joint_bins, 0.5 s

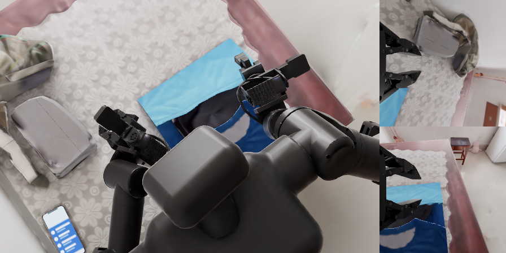R joints 38 -35 13 -143 -95 -45 -69, 265 -324 201, 44 -17 -88, -88 12 -46, 55. L joints 1 15 -40 -116 56 28 80, 380 75 161, 61 20 -76, 31 -95 0, 41. Camera 54 25 1505, 13 -10 -99, -60 -80 0

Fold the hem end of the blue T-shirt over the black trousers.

156 113 79 121 81 138 148 163 128 128 128 128 128 128 128 103
